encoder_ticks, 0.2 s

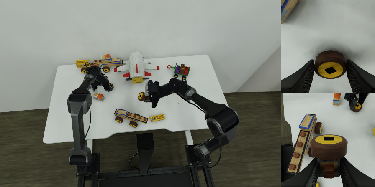R joints 27 93 -63 41 45 -75, 292 -39 189, 16 61 -78, 97 -22 3, 31. L joints -7 137 -109 -14 59 -115, 493 204 21, 10 -24 -97, 91 42 -1, 51. Camera -145 19 1007, 50 -3 -87, -7 -100 -1
2351,3101,1332,2513,2564,1191,31,1973,3602,805,1890,2720,743,51

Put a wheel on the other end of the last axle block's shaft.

2351,3101,1332,2513,2564,1191,0,1970,3604,806,1889,2718,746,10
